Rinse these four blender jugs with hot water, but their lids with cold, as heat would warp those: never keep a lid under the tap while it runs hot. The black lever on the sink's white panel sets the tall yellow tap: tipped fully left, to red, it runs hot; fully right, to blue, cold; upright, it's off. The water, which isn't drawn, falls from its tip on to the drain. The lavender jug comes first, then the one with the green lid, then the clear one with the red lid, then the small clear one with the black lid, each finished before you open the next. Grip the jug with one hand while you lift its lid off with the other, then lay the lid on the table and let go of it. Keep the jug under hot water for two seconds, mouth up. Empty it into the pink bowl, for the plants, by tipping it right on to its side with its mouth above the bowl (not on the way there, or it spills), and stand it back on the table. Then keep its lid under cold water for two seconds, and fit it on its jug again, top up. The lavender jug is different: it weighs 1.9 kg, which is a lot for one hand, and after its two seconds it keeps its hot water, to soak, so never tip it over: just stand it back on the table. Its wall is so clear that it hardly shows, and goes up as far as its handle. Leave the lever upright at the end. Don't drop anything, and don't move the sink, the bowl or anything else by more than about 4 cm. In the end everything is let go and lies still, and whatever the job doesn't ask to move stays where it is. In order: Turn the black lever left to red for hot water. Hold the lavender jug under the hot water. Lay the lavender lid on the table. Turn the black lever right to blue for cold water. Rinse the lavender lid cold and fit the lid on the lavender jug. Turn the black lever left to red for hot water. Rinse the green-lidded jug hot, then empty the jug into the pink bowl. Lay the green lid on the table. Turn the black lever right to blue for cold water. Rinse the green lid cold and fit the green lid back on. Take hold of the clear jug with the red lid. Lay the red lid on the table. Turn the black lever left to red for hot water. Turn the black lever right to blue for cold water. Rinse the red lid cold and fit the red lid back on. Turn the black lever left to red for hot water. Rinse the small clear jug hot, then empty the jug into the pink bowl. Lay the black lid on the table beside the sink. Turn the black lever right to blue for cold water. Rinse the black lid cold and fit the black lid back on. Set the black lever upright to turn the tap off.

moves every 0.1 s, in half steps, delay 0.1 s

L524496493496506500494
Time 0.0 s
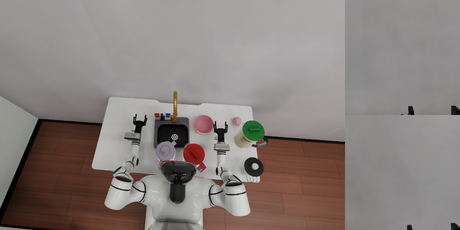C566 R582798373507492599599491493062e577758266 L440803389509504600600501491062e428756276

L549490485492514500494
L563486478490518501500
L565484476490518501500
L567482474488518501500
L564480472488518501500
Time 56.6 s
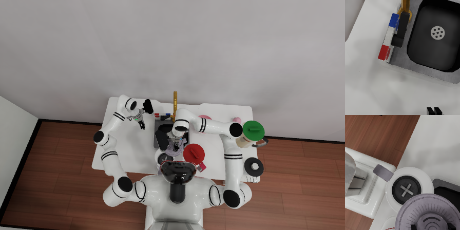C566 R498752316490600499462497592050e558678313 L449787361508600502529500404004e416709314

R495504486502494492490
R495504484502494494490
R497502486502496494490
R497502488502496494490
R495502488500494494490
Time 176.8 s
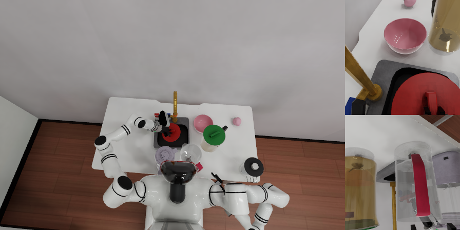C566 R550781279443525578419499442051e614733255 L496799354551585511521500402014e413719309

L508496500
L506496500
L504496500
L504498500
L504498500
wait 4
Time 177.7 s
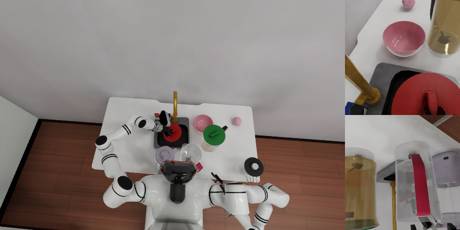C566 R550781279443525578419499442051e614733255 L497798354552585511521500402014e414719310

hold
hold
hold
hold
hold
hold
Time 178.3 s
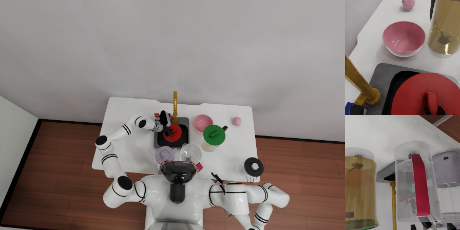C566 R550781279443525578419499442051e614733255 L497798354552585511521500402014e414719310

hold
hold
hold
hold
hold
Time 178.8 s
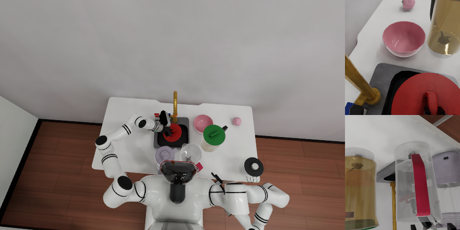C566 R550781279443525578419499442051e614733255 L497798354552585511521500402014e414719310

hold
hold
hold
hold
hold
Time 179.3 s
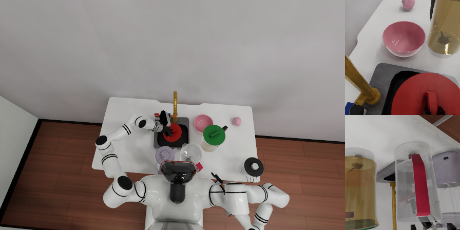C566 R550781279443525578419499442051e614733255 L497798354552585511521500402014e414719310

hold
hold
hold
hold
hold
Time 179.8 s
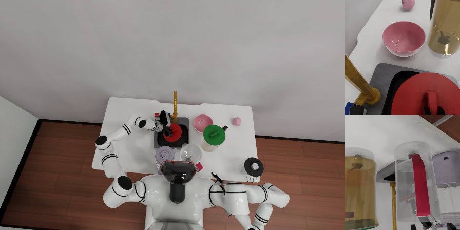C566 R550781279443525578419499442051e614733255 L497798354552585511521500402014e413718310

L498476492502504500490
L495452486504508498490
L495434484506512498490
L493434482504514498490
L495432482504516500490
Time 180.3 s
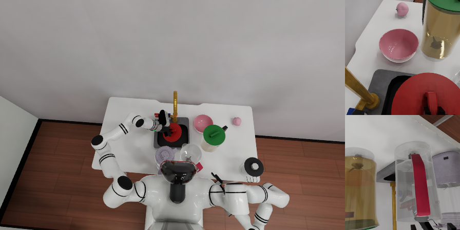C566 R550781279443525578419499442051e614733255 L496785350554583508513502401014e410712310

L495430482506516500490
L503430480508516502490
L509434477506516506490
L519436475507520510490
L525438475507522512490
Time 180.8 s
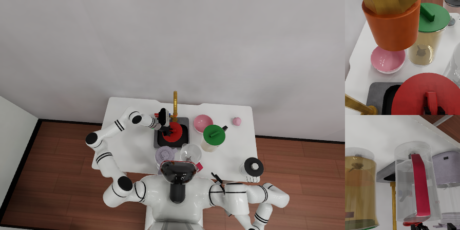C566 R550781279443525578419499442051e614733255 L498770345552585505499506400014e411703312

L532444470505522514490
L534450468505522516490
L538458464505524520490
L540464458503524524490
L541472452504526526490
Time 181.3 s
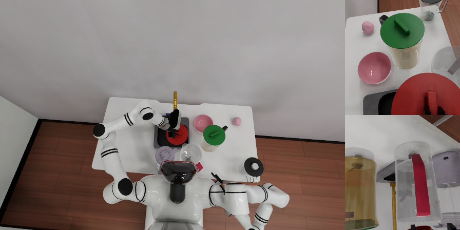C566 R550781279443525578419499442051e614733255 L507758336539592498478507403014e426691318

L541480448504526528490
L539492446506524528490
L539500446506524528490
L522502467503514518490
L518506473505512514490
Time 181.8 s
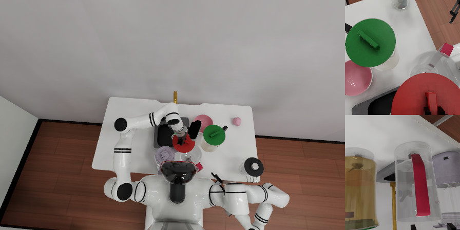C566 R550781279443525578419499442051e614733255 L516756323518598496459504409014e449682320

L516512473505512516490
L520512465505514514490
L511508479503508510490
L507506486502506508490
L507508488502506508490
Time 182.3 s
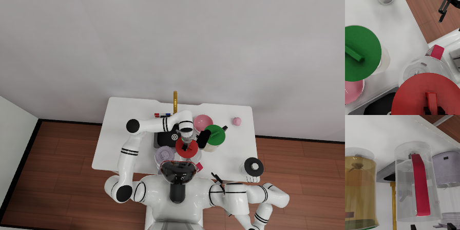C566 R550781279443525578419499442051e614733255 L520758317508600498451502413014e460680318

L507508488502506508490
L505506490502504506490
L505506490502504506490
L505506490502504506490
L506506492502504506490
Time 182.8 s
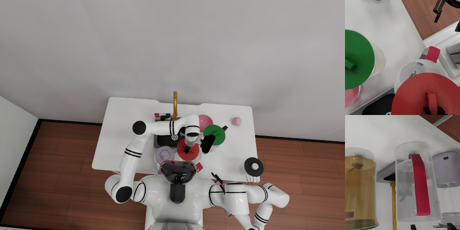C566 R550781279443525578419499442051e614733255 L522759314503600499447500415014e466680316

L502504496
hold
hold
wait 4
L510516497
L518534493
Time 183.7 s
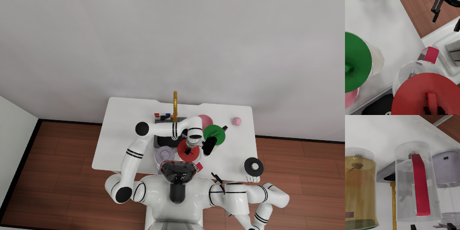C566 R550781279443525578419499442051e614733255 L522761313501600500447500416014e469681315

L523542491
L522542493
L514534497
L504526500
L500522500
